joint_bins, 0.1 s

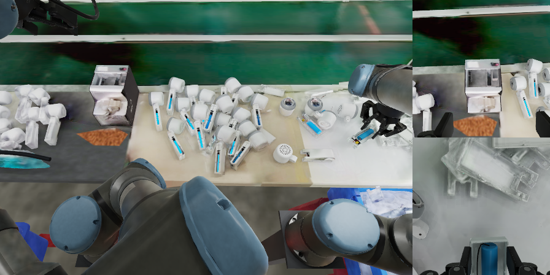R joints -107 -91 -128 -55 88 43, 334 -555 73, -8 -5 -100, -86 -50 9, 41. L joints -47 -53 -110 -86 71 40, 376 350 428, 49 -1 -87, -2 -100 0, 88. Camera -99 7 764, 51 1 -86, 1 -100 0

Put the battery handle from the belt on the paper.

128 126 126 132 128 128 3 128 128 128 128 128 128 255
